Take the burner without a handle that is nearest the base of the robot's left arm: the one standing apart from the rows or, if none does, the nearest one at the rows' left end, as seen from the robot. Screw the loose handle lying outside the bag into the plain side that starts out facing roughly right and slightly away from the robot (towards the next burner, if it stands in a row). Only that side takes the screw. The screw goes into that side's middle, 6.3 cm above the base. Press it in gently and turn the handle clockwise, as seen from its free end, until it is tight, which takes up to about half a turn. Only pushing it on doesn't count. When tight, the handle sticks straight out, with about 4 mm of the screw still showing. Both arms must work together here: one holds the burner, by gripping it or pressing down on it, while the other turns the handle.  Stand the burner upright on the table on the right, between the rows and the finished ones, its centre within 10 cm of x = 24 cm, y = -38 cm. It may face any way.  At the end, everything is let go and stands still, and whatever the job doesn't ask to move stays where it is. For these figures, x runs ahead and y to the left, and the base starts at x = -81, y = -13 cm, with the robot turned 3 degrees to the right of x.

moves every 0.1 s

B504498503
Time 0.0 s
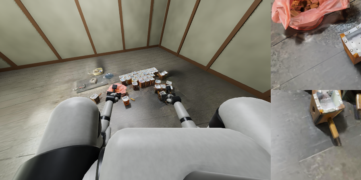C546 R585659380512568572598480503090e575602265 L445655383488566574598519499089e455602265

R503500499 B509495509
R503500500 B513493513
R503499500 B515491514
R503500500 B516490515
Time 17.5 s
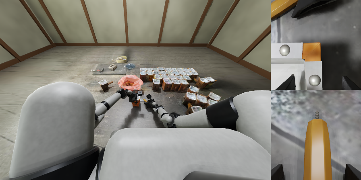C546 R531687380456561566583500556053e552594285 L504659363550586506501506400039e444582284

hold
hold
hold
R501501500500500499460 L500501500501500500460
R501501500500500499460 L500501500501500500460
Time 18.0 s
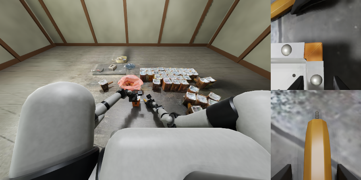C546 R531686380456561566583499556031e552594285 L504659363550586506501507400018e444582284

R500501500500500500461 L500501499500500500475
R501501500500501500478 L499502498499500500490
R502501500500501500478 L499502498499500500490
R502502500500501500478 L499502499500500501490
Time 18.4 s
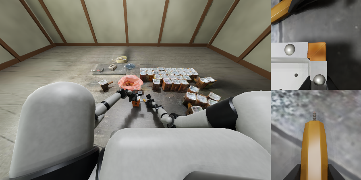C546 R531686380456561566583499556022e552595284 L504659363550586507501507400011e444582284

R502502500 L499502499
R502501500 L500501498
L500502498
L499501499
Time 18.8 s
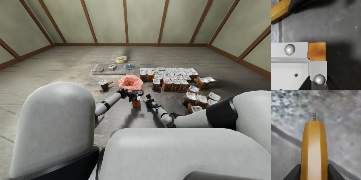C546 R530686380455560566583499556022e552595284 L504659363550586507502507400011e444582284

R502502500 L499502499
R504503500
R503501501
R501502500
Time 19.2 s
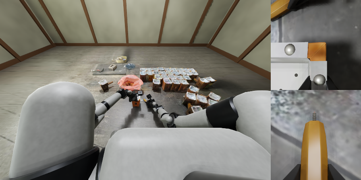C546 R532686380456561567583499555023e552594285 L504659363550586507502507400011e444582284

hold
R500502499
R500502499
R500502499
R500502499
R500502499
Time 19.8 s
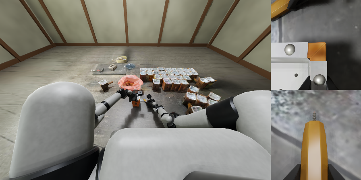C546 R532686380457561567583499555023e552595284 L504659363550586507502507400011e444582283

R500502499
R500502499
hold
R502494499 L499495499
R503487499 L498489499
